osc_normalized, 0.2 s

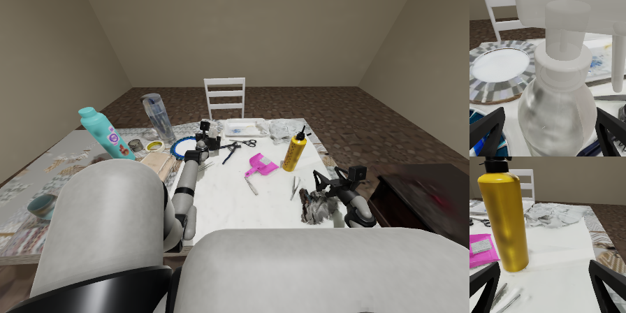R 409 -291 113, 98 18 -8, 18 -98 0, 90. L 694 189 63, 92 -25 -31, -26 -97 1, 87. Base. Camera 66 61 557, 69 1 -72, 0 -100 -1

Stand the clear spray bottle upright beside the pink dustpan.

[0.000, 0.000, 0.000, 0.000, 0.000, 0.000, -0.99, 0.001, 0.000, 0.002, 0.000, 0.000, 0.000, -0.65, 0.000, 0.000, 0.000]
